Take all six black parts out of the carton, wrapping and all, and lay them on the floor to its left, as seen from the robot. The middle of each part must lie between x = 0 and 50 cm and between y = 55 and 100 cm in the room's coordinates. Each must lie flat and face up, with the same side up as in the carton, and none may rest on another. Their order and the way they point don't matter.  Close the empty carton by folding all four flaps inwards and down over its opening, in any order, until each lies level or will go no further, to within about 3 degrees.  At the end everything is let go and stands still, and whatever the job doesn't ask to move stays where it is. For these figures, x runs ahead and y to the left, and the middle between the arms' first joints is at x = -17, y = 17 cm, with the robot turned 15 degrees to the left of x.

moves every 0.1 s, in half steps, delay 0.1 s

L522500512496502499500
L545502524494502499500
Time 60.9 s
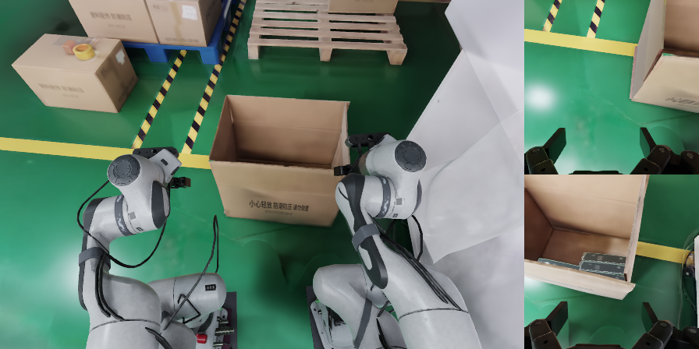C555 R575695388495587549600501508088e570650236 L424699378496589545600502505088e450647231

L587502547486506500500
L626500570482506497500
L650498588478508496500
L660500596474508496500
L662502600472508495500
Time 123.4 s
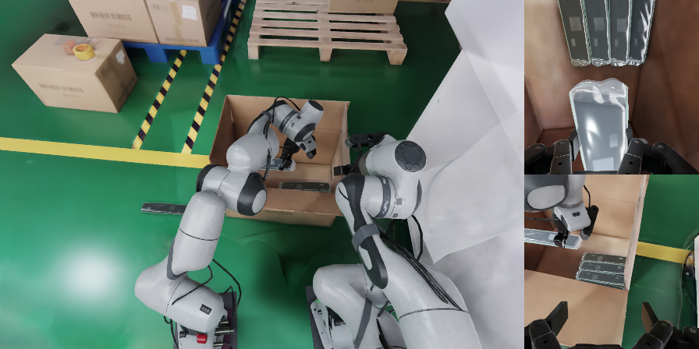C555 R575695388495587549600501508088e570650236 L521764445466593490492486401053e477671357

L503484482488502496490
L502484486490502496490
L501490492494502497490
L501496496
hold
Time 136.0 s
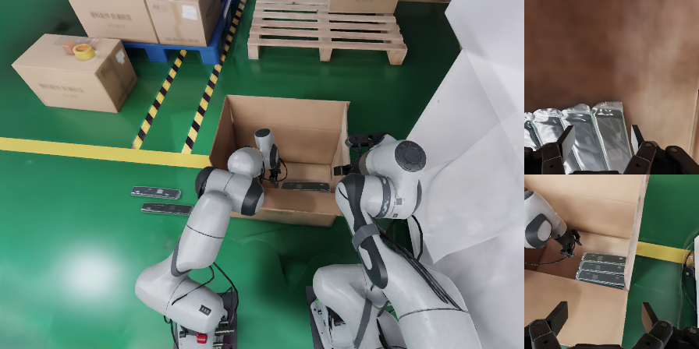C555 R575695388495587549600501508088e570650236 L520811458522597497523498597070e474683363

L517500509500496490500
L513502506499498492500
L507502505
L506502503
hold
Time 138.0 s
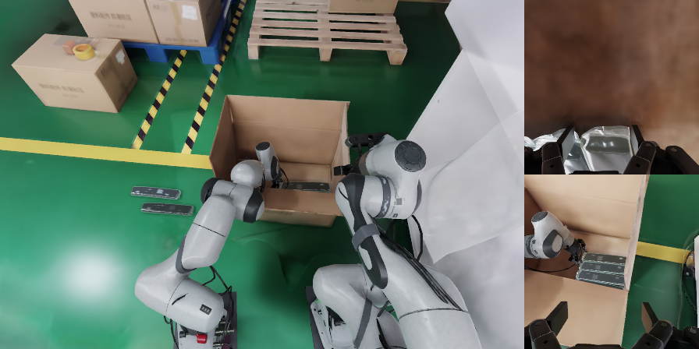C555 R575695388495587549600501508088e570650236 L524832457527596496523498597070e474703365

L529500519
L520502524
L512502524499496506500
L508500524501496508500
L518500515504492511500
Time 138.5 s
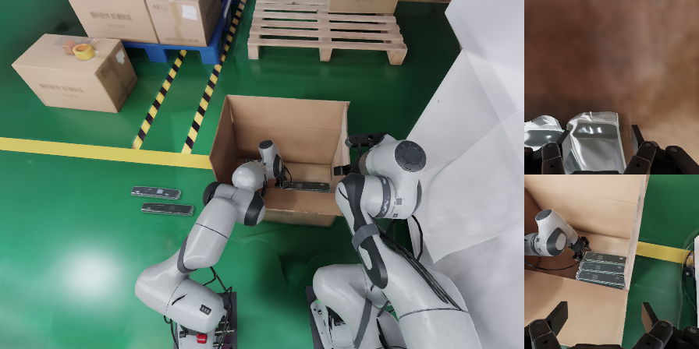C555 R575695388495587549600501508088e570650236 L529831462529596498522495597070e475708365

L531498507508490513500
L540500501510490516500
L545500499511490518500
L533502499510490516500
L518502503508492513500
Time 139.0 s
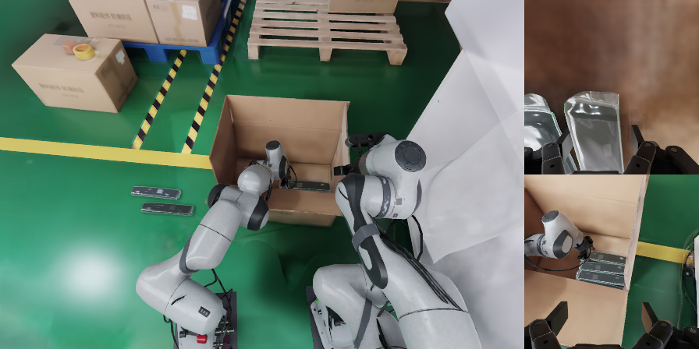C555 R575695388495587549600501508088e570650236 L536830462526596502518493598070e479710363

L501504506506494511500
L488504508506496511500
L486504510504496511500
L487504508504498511500
L491504505505498509500
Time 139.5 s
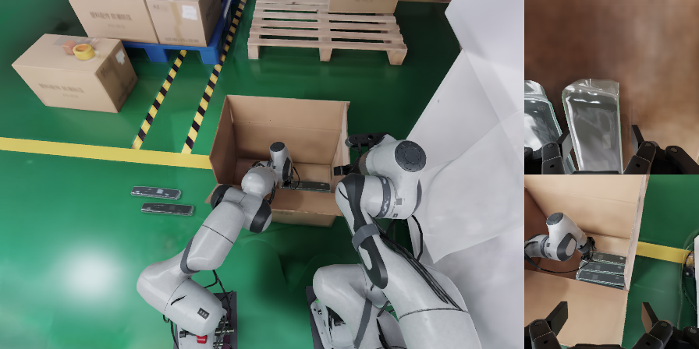C555 R575695388495587549600501508088e570650236 L538830462524597505516491598070e481710362

L495502503503498507500
hold
hold
hold
hold
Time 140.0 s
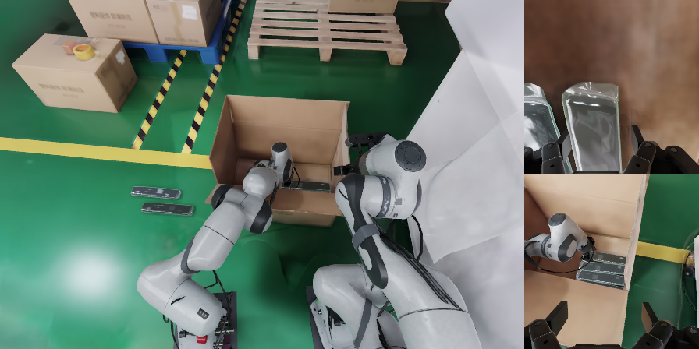C555 R575695388495587549600501508088e570650236 L537831463521598506515490598070e482711361

hold
hold
hold
hold
L500500500500500500460
L500498500500500500460
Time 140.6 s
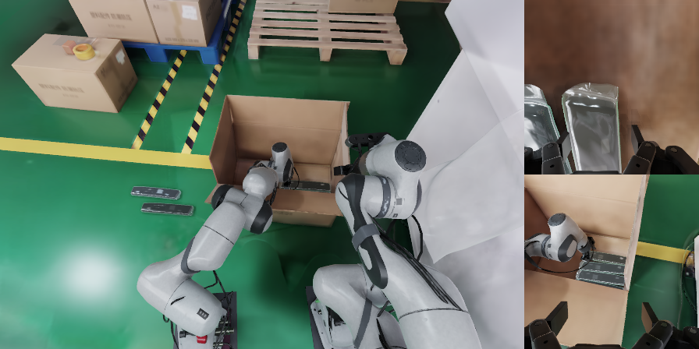C555 R575695388495587549600501508088e570650236 L537831463521598507515490598069e482711361

L500498500500500500460
L500498500500500500460
L500496500500500500460
L500496500500500500460
L500482502500500500460
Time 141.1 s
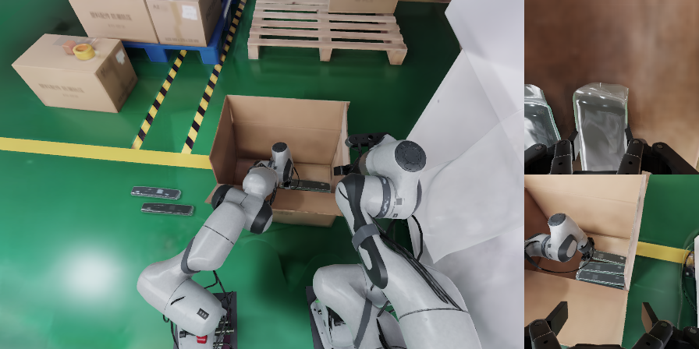C555 R575695388495587549600501508088e570650236 L537831463521598507515490598051e482710361

L497468506
L491436505
L485406504
L468374487
L451352467
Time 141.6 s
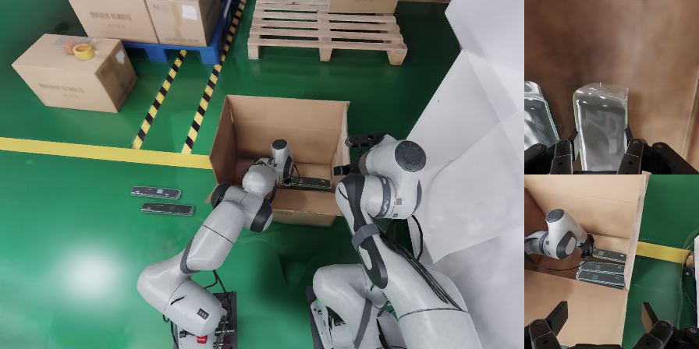C555 R575695388495587549600501508088e570650236 L537824466521597509515488598051e482705361

L436340449494500501490
L426336433492502501490
L421336424492502501490
L420338418492502499490
L420340418492504499490
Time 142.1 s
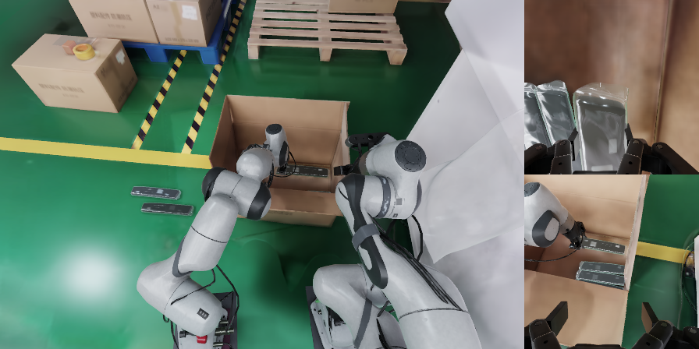C555 R575695388495587549600501508088e570650236 L528798465520597510513487598051e479679359

L422342418492504499490
L428352423492504499490
L431364426492504499490
L444390432492506499490
L454412438492506499490
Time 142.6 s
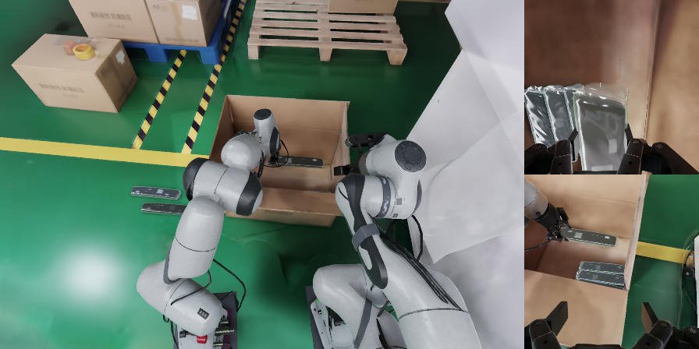C555 R575695388495587549600501508088e570650236 L517772460520597511511487598051e473657350

L466440446492506499490
L475458453492506499490
L483474459492506501490
L488484464492508501490
L491486468494506499490
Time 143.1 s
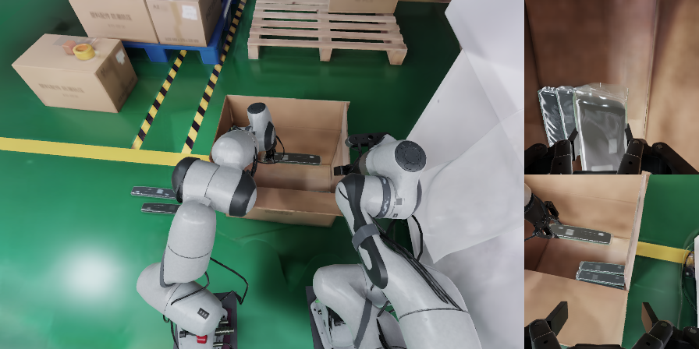C555 R575695388495587549600501508088e570650236 L513763457520597510511487599051e470649346

L493486470494506499490
L493486470494506499490
L492486472494506499490
L494486475494506499490
L495488481
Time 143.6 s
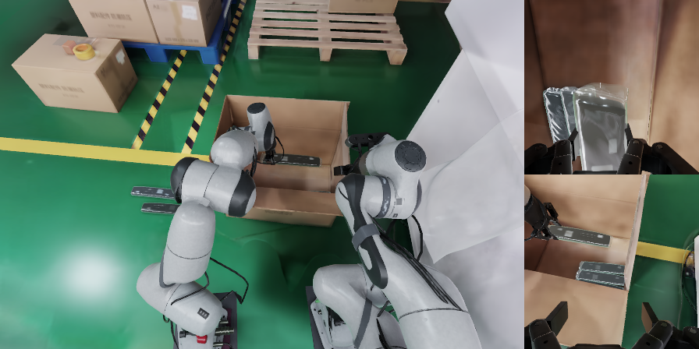C555 R575695388495587549600501508088e570650236 L512763455520598508513489599051e469648345

L496492489
L499498496
hold
L504504503
L504504503
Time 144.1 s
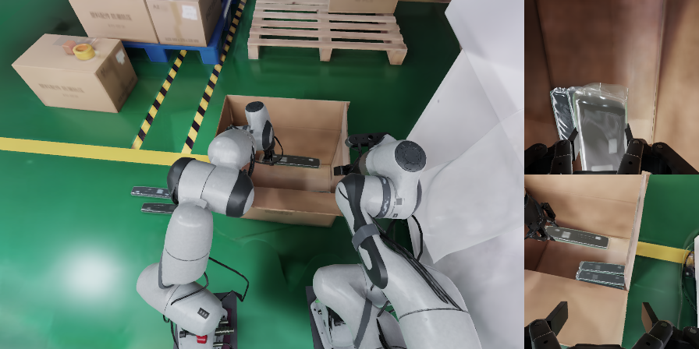C555 R575695388495587549600501508088e570650236 L511761453520598506514491599051e468646344

L505504505
L503504505
L503504505
L503504507
L501504506
L501502506
L501502506
L503502507
L503502507
L503502507
L503502505
L501500504
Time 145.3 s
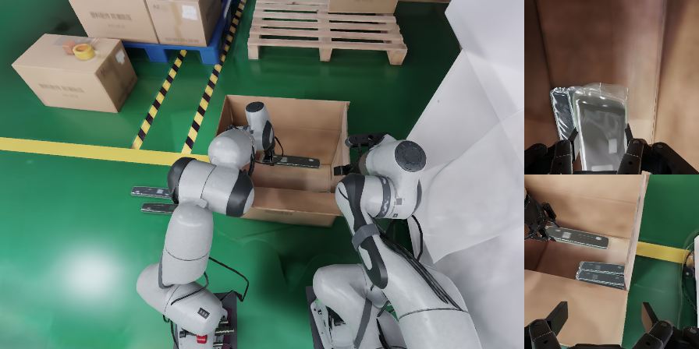C555 R575695388495587549600501508088e570650236 L511762453520598506515491599051e468647344

hold
hold
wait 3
L488472496
L477446494
L453392490
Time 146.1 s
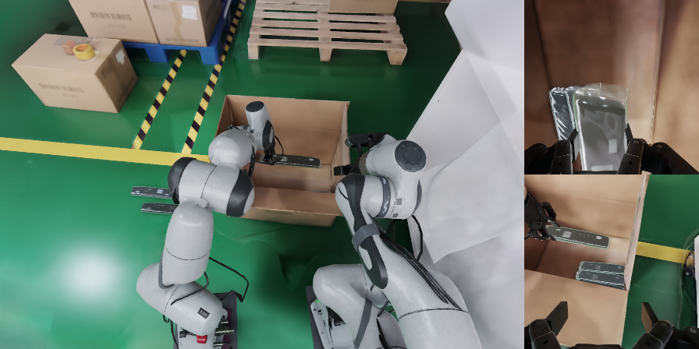C555 R575695388495587549600501508088e570650236 L511761454521598507514490598051e468646343

L430344480
L413310473
L404296468
L405298464
L407308462
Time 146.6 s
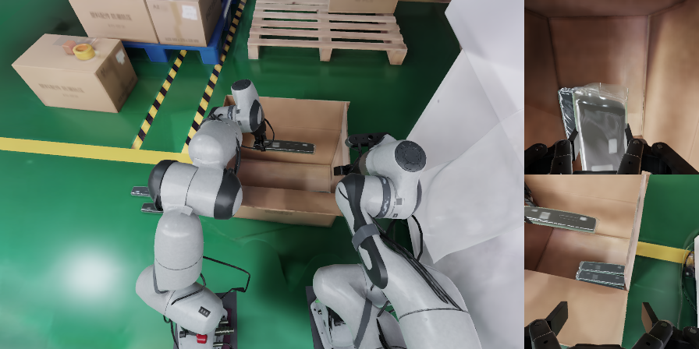C555 R575695388495587549600501508088e570650236 L500734455521597507513490599051e460638336

L398326455
L387340451
L362372439
L346396428
L330434413
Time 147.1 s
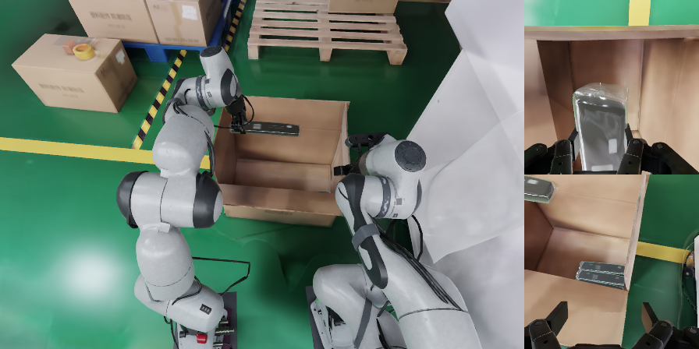C555 R575695388495587549600501508088e570650236 L479702449521598507513490599051e450629324

L324464400
L324490390
L327502384
L329506380
L333506381
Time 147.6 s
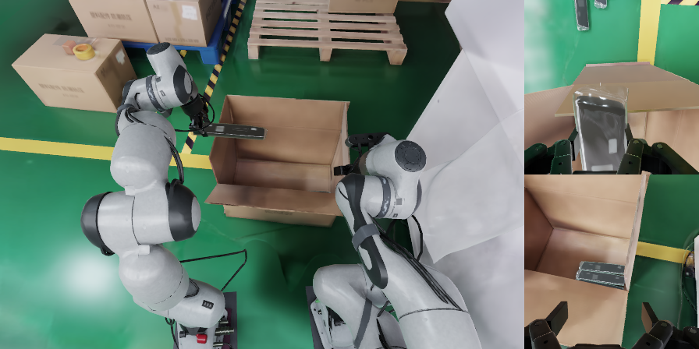C555 R575695388495587549600501508088e570650236 L443695437519598507512490599051e441624312

L335504381
L337504386
L338506388
L340508390
L347534397
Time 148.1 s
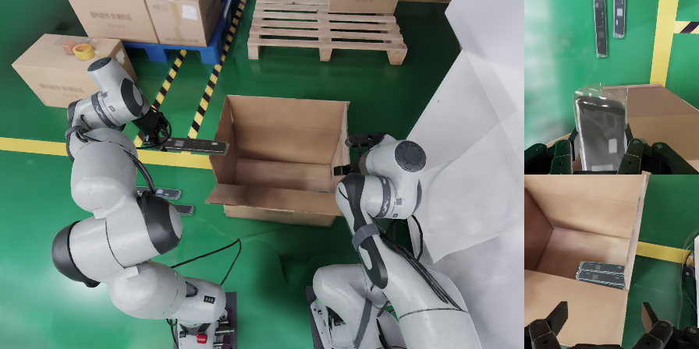C555 R575695388495587549600501508088e570650236 L408695419519598507512491599051e434622301

L352556402
L380604419
L403642437
L437678467
L466700486
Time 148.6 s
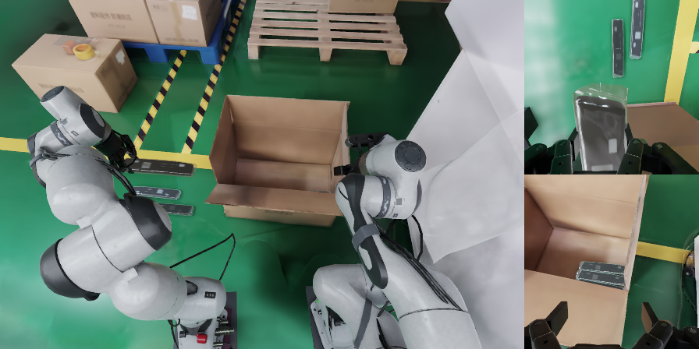C555 R575695388495587549600501508088e570650236 L380708404520598506513491599051e431622299

L488710502
L495712505
L493710505
L489708502
L488708502
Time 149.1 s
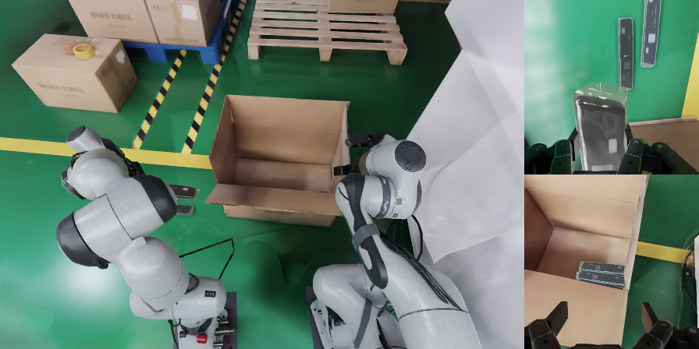C555 R575695388495587549600501508088e570650236 L376746403520598505514492599051e430626315

L488708502
L488708502
L490708500
L489706502
L489706504
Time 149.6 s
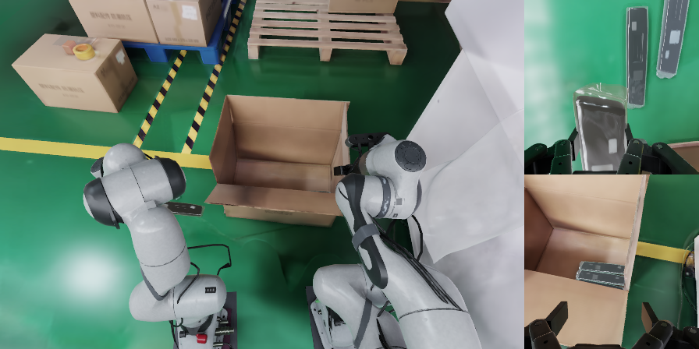C555 R575695388495587549600501508088e570650236 L376784402521598505514492599051e427639339

L489692506
L488680508
L488656508
L488636510
L488608510506498503490
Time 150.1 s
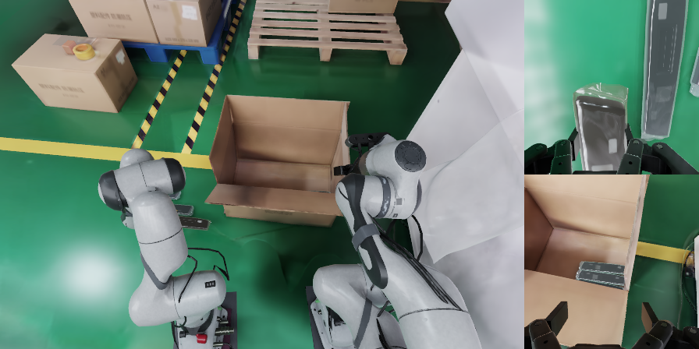C555 R575695388495587549600501508088e570650236 L377818401522597504515492599051e419659355

L488586510506498503490
L488562508506498503490
L489546506
L489530504
L489520502
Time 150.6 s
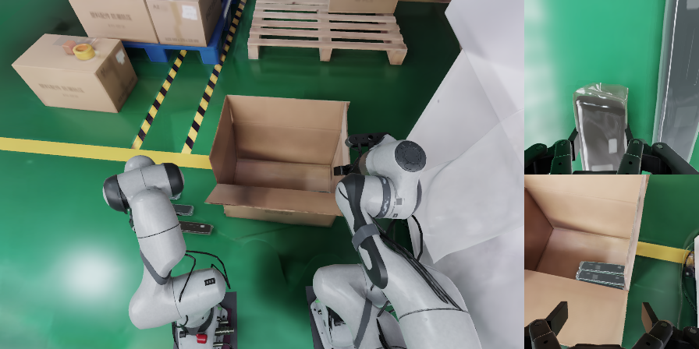C555 R575695388495587549600501508088e570650236 L377833402522597505514491599051e415671360

L490512500
L490506498
L492502499
L492500497
L492498497
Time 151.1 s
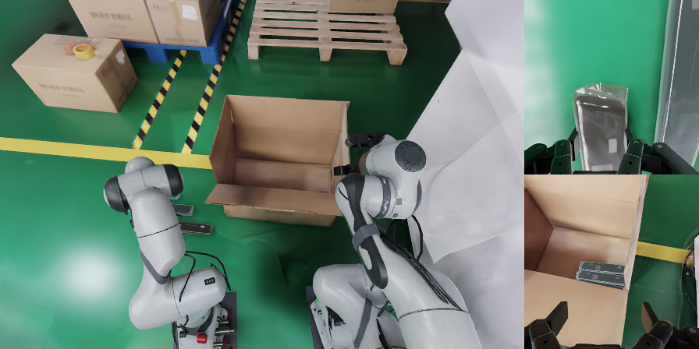C555 R575695388495587549600501508088e570650236 L376835403522597506514491599051e414673361

L495500495
L497500493
L501498494
L503498494
L503496496
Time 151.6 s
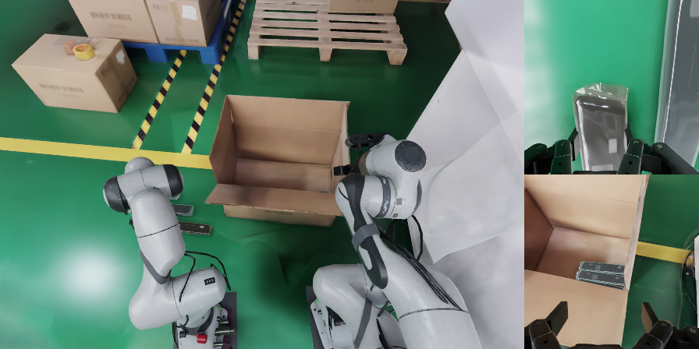C555 R575695388495587549600501508088e570650236 L375835403521598507514490599051e413673361

L503496496
L502496498
L502496498
L502496498
L502496500
L502496500
L500496500
L500496500
L502496500
L502496500
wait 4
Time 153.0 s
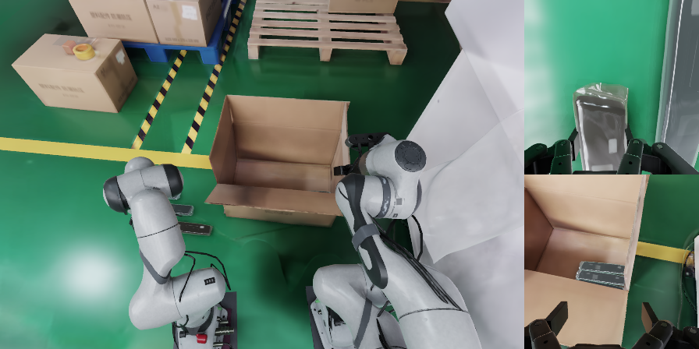C555 R575695388495587549600501508088e570650236 L376835402521598507514490599051e414673361

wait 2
L500498500500500500520
L500496500500500500520
L500482500500500500520
L500470500498500500515
L500432500498500500506
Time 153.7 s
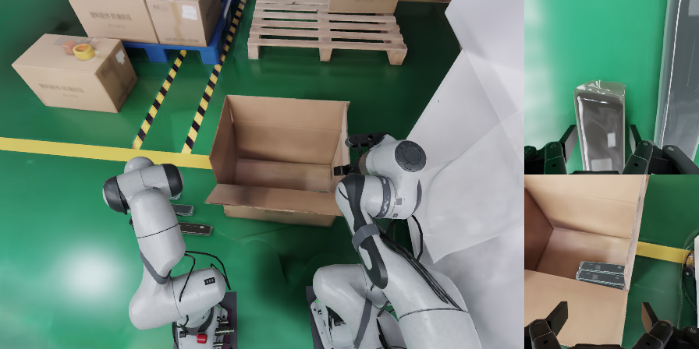C555 R575695388495587549600501508088e570650236 L376834403521598508514489599069e414671360

L501400496
L503342492
L510294489
L519260485494498497500
L530242481494498497500
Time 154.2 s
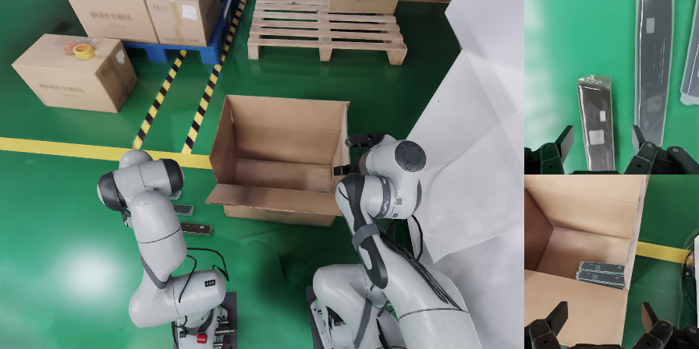C555 R575695388495587549600501508088e570650236 L373812405519598509515488598072e419657353

L545242475492498497500
L554246470492498497500
L562252470492498497500
L564256470492498499500
L566260470492498501500
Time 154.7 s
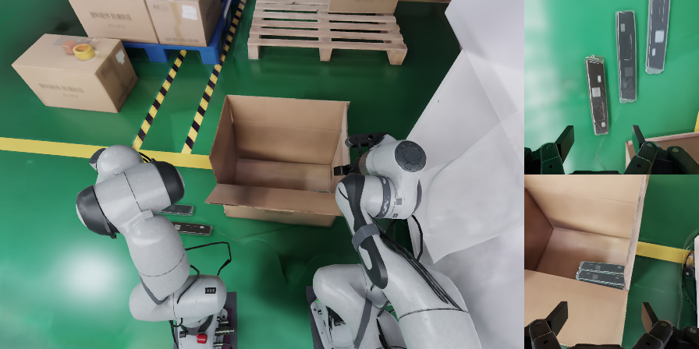C555 R575695388495587549600501508088e570650236 L379766405519598507517490598072e430631326

L561260472491498503500
L567264477491498505500
L569266485491498507500
L598290508488498508500
L623312529488498510500
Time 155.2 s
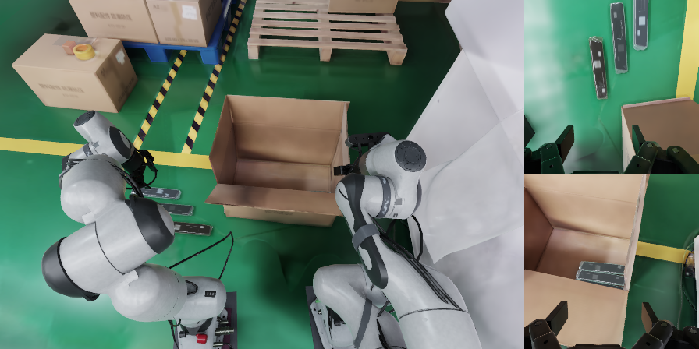C555 R575695388495587549600501508088e570650236 L394722403520598505519491598072e432622297

L655366556486498512500
L674412576486498514500
L683458591486496514500
L688486602486496512500
L688502610484494512500
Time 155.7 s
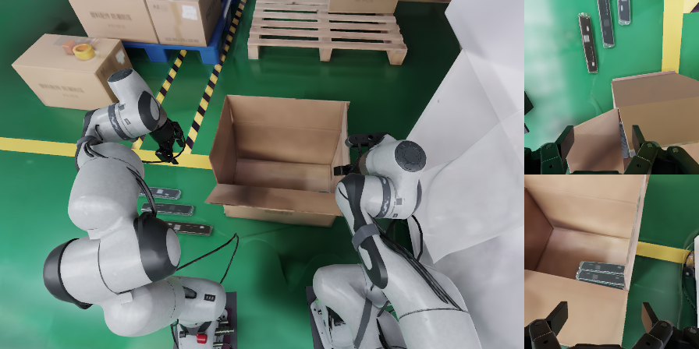C555 R575695388495587549600501508088e570650236 L428699412517598503522493597072e437621292

L691506619487494508500
L696508624487494508500
L698506626487494508500
L700522625487496508500
L700540625487496508500
